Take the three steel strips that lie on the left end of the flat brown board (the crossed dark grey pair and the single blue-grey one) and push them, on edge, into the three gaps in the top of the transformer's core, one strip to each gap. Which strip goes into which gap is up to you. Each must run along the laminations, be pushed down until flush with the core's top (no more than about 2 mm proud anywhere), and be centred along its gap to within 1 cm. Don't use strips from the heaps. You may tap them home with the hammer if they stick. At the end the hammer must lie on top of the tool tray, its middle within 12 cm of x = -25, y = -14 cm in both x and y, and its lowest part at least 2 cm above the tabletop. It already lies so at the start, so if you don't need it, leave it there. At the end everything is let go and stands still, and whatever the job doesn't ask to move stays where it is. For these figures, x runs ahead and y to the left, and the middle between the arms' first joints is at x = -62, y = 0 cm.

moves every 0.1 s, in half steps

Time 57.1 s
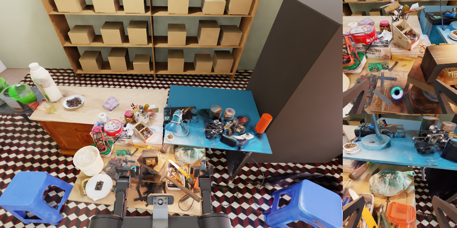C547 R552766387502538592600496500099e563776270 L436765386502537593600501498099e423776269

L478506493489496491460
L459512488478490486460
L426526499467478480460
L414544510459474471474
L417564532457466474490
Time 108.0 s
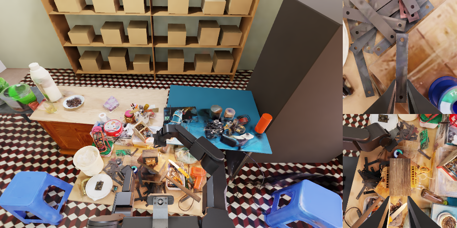C547 R476745403450586496493500600025e561702363 L416827391476594525572500569016e427771305

L505472494506514502490
L498462496509528504490
L481440495513540510490
L458422498519548515490
L454406500525552519490
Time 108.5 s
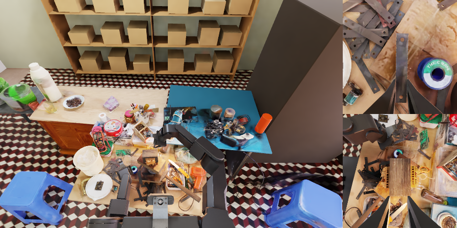C547 R476745403450586496493500600025e561702363 L418816390484590540591497542016e418772295

L468402499526556522490
L484400498526558525490
L484400498528556526490
L492402497528554529490
L496404495529552532490
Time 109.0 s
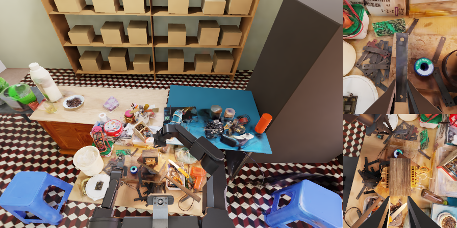C547 R476745403450586496493500600025e561702363 L417793391495575566599512494016e398765285

L511408496527552533490
L514412495530550536490
L524416498532548537490
L532422494530544540490
L546428500531542541490
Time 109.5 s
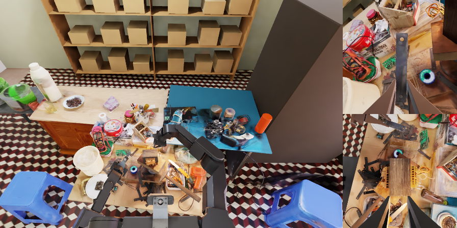C547 R476745403450586496493500600025e561702363 L424773392506554584581547464016e384756284

L555428504534542541490
R494500498 L561434512537538541490
R490500497 L565440514538534542490
R484500495 L576460513537532544490
R482500494 L579470515537530544490
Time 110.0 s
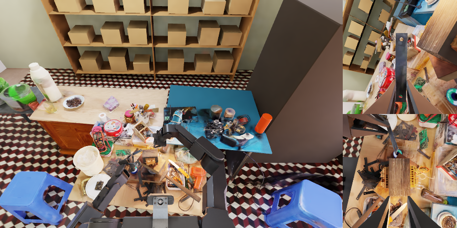C547 R475745404450586497494500600025e561702363 L440758396518526595542585469016e382753291

R483512492 L584484519537526541490
R485522493 L585492524538522542490
R490530493 L579514522530516536490
R492536491 L564520521527512531490
R493538490 L542522517517508523490
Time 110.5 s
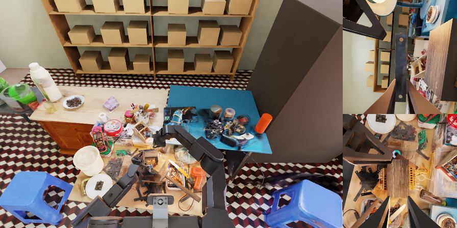C547 R474747404449586498494499600025e561703363 L458755401528501596508600497016e388755301

R493536490 L529522515511504516490
R492526491 L514512508506502509490
R492520491 L506510505
R492518491
R492518491
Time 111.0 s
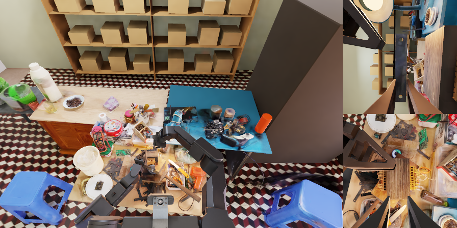C547 R474748404449586498494499600025e560704362 L461756402529499596503600501016e390755303

R492518491 L500504500
R493514492
R498508496 L500504500
R501506498
R501504498 L497502500
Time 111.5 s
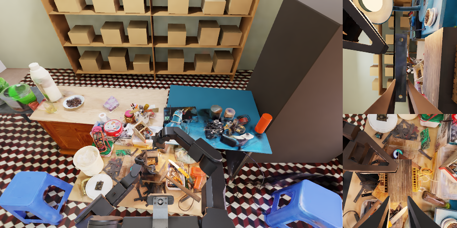C547 R473750403449586497493500600025e559705362 L461756402529499596503600501016e390755304

L497502500
hold
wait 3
R498508499
R498512499
R500516497500502500500
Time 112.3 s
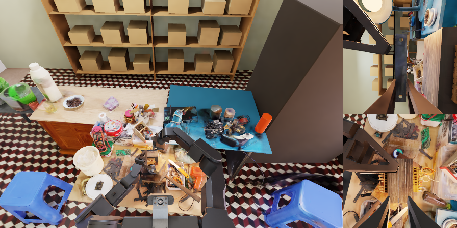C547 R474752403450586497493500600025e559706362 L461757402529499596503600500016e390755304

R498512499
R498510499500500500495
R500510500500500500495
R498512499
R500510500
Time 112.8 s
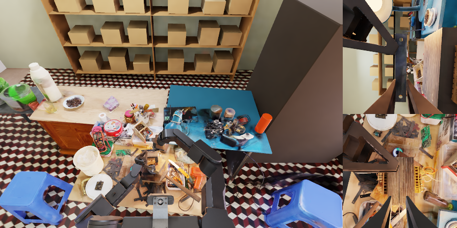C547 R474755403450586497494500600021e559707362 L461757402529499596503600500016e390755304

hold
hold
hold
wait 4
R500498500500500500480
R499496502500500500480
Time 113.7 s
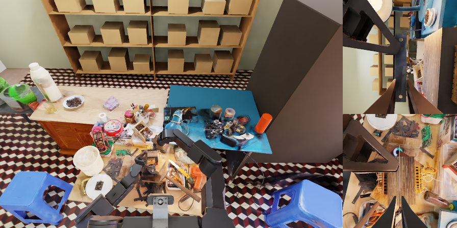C547 R473756403450586497494500600004e559708362 L461757402529499596503600500016e390755304

R499496502500500500493
R498498499
R498498499
hold
L500500500502500501517
L500500500502500501517
L500502500500500500515
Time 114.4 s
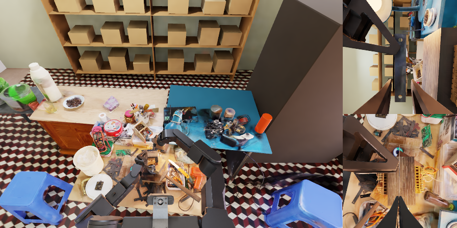C547 R473756403450586497494500600001e559708362 L462757402529499596502600500030e390755304

hold
hold
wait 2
R502504501500500503500 L499500492
R500508503501498506500 L498500483
R504518505499500504500 L489498471
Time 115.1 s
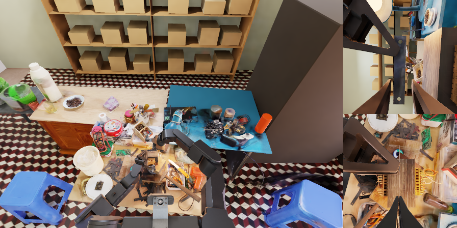C547 R473756403448585497492499600001e559708362 L461757401529499596503600501031e389755303

R507528508496502505500 L479498461499498502500
R508538503 L468500463
R505538504 L467494467500500503500
R503530502 L470492477
R502522501 L471490485
